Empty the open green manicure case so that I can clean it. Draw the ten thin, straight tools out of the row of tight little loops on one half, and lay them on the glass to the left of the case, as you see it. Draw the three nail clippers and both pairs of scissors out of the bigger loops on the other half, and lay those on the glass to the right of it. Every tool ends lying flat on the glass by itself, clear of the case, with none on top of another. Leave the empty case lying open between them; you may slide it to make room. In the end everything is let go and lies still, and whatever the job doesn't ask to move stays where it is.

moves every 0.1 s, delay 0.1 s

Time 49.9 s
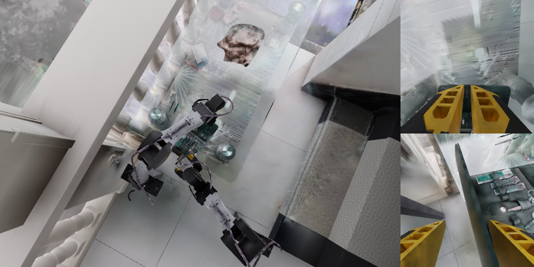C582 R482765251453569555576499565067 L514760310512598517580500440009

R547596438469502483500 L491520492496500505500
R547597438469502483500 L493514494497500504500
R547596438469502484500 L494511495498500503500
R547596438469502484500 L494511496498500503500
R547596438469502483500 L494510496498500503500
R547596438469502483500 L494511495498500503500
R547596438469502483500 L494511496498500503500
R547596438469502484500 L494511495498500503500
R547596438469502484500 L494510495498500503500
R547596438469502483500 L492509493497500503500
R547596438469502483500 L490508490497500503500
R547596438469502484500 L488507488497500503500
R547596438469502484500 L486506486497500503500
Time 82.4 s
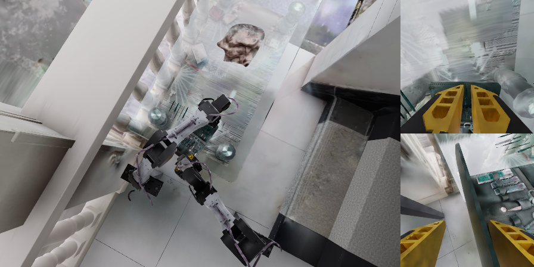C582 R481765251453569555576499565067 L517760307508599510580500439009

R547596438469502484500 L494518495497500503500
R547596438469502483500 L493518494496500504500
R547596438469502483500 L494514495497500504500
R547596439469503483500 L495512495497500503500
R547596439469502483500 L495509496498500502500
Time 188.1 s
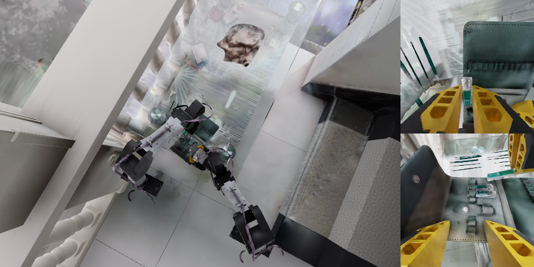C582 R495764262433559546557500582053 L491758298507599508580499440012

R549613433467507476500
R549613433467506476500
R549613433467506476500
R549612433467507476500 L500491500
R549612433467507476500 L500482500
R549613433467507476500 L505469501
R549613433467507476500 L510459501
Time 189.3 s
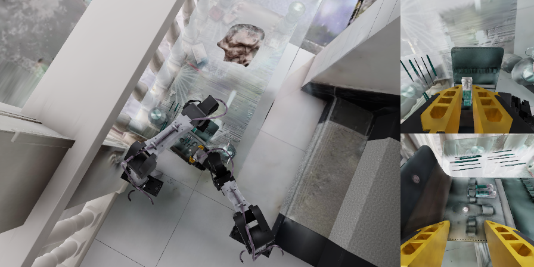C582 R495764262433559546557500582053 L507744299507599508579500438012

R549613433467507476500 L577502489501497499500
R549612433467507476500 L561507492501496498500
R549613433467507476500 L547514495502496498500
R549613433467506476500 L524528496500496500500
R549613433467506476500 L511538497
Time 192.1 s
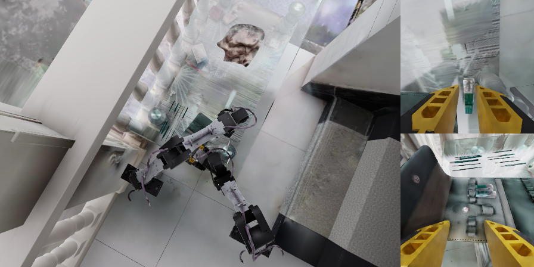C582 R495764262433559546557500582053 L535764296506599509580501440022

R549613433467507476500 L497506495
R549613433467507476500 L497506495
R549613433467507476500 L497506495
R549613433467507476500 L497497496
R549613433467507476500 L497488498
R549613433467507476500 L498467502
R549612433467507476500 L502446508501500497500
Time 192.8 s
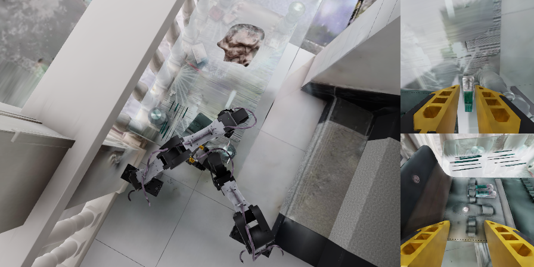C582 R495764262433559546557500582053 L534764295504600508580501440021

R549613433467507476500 L498444510502500494515
R549612433467507476500 L489452508502501493515
R549613433467507476500 L462465496500501497508
R549613433467507476500 L442467489499501497500
R549612433467507476500 L431468484498501496500
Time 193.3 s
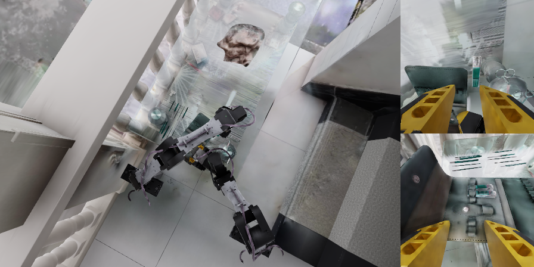C582 R495764262433559546557500582053 L524754292498600504580504440036

R549613433467507476500 L428472482498501496500
R549613433467507476500 L431478482497501496500
R549613433467507476500 L437483482497502497500
R549613433467507476500 L457495488499503496500
R549613433467507476500 L474506493500503495500
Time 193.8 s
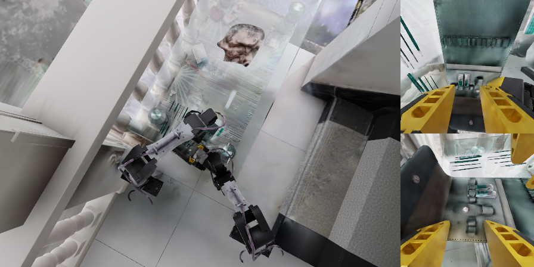C582 R495764262433559546557500582053 L494750284494600498581504441037

R549613433467507476500 L489514497500503495500
R549613433467507476500 L495515498500502495500
R549612433467507476500 L500509500501501495500
R549613433467507476500 L501506500501501496500
R549613433467507476500 L501501501500500496500
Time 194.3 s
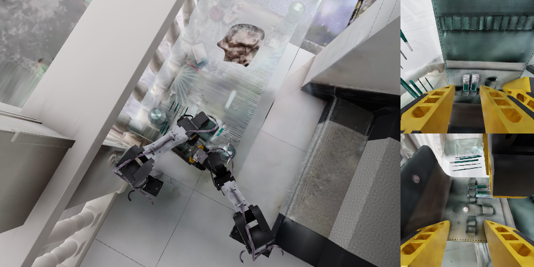C582 R495764262433559546557500582053 L489758282496600498580503440037

R549613433467507476500 L501498501500500496500
R549613433467507476500 L501497501500501497500
R549613433467507476500 L501496501500500497500
R549613433467507476500 L501496501500500497500
R549612433467507476500 L501496501500500497500
R549613433467507476500 L501496501500500497500
R549613433467507476500 L501496501500500497500
R549613433467507476500 L501496501500500497500
R549613433467507476500 L501496501
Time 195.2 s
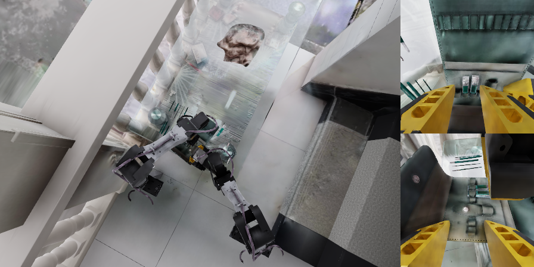C582 R495764262433559546557500582053 L489759282497600498580502440037

R549613433467507476500 L501496501
R549613433467507476500 L501496501
R549613433467507476500 L501496501
R549613433467507476500 L501495501
R549613433467507476500 L501495501
R549613433467507476500 L501495501
R549613433467507476500 L501495501
R549612433467507476500 L501495501
R549613433467507476500 L501495501
R549613433467507476500 L501495501
R549613433467507476500 L501495501
R549613433467507476500 L501496501
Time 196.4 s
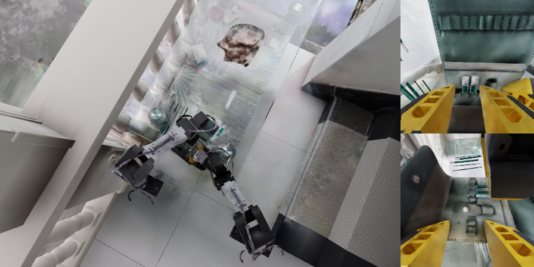C582 R495764262433559546557500582053 L489759282498600498580500440037

R549613433467507476500 L500498501
R549613433467507476500
R549613433467507476500
R549613433467507476500
R549612433467507476500
R549613433467507476500 L503505498499500498500
R549612433467507476500 L505510496497500497500
R549613433467507476500 L503514496497500498500
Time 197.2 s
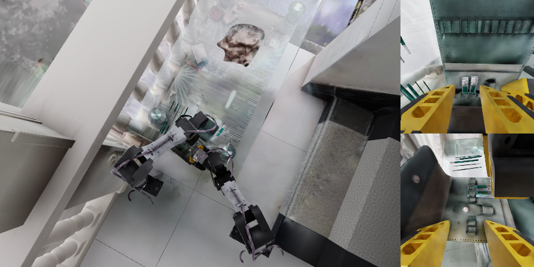C582 R495764262433559546557500582053 L490759283500600499580499440037

R549613433467507476500 L501517496
R549613433467507476500 L496520495497500503500
R549613433467507476500 L493521493495500505500
R549613433467507476500 L494518494495500505500
R549613433467507476500 L496515495496500504500
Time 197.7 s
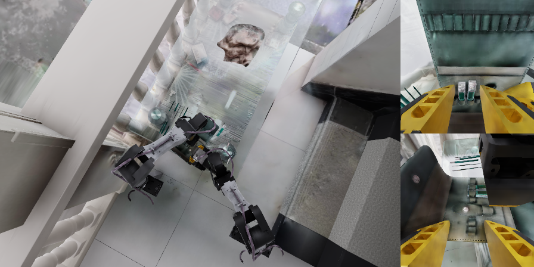C582 R495764262433559546557500582053 L490763282502600497580497440037

R549613433467507476500 L497511497497500503500
R549613433467507476500 L497510497498500503500
R549613433467507476500 L497510497498500503500
R549613433467507476500 L498510497498500503500
R549613433467507476500 L498509498498500503500
R549613433467507476500 L498509498498500503500
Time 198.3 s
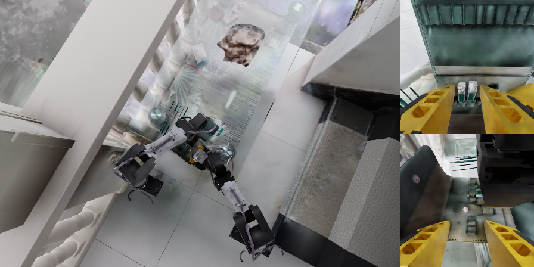C582 R495764262433559546557500582053 L490764281501600496580497440037

R549613433467507476500 L498509498498500503500
R549613433467507476500 L498509498498500503500
R549613433467507476500 L498509498498500503500
R549612433467507476500 L498509498498500502500
R549613433467507476500 L495508499498499502500
R549613433467507476500 L492507500498498502500
R549613433467507476500 L493507500498498502495
R549613433467507476500 L493507499498499503495
R549613433467507476500 L494507499498499503495
R549612433467507476500 L495507498499500503495
R549613433467507476500 L495507498499500503495
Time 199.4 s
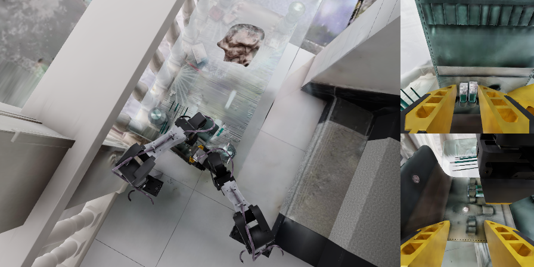C582 R495764262433559546557500582053 L489764282502600496581496441030

R549613433467507476500 L496507497498500502495
R549613433467507476500 L496507497498500502495
R549613433467507476500 L496507497498500502495
R549613433467507476500 L496507497498500503495
R549613433467507476500 L495507497498500503495
